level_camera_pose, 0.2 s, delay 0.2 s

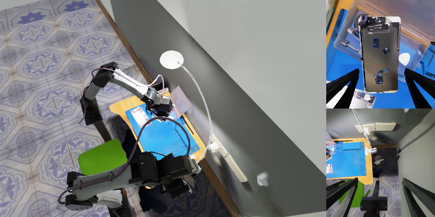R 57 764 187, 43 89 18, 40 -1 -92, 90. L -16 1029 630, 24 94 26, 79 -3 -61, 90. Camera 1074, 0 84 54, 100 0 0
R514691297543589518540499408090 L496757408524594526579497439090

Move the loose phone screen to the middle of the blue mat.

L496758408523593527579498439090
